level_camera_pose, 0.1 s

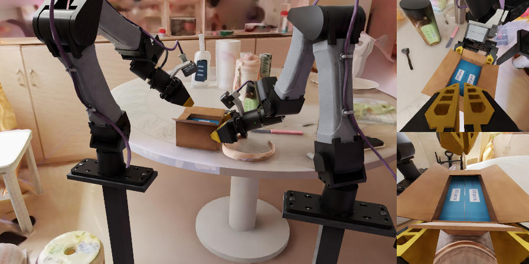R 56 374 860, -91 37 20, 23 3 97, 73. L -24 294 880, 78 62 7, 15 -7 -99, 3. Camera 430, 0 41 91, 100 0 0
R514594465409537520523503597073 L494573470578562507515493401003

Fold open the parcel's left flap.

R514594465409537520523503597033 L490573471566572521536494407016
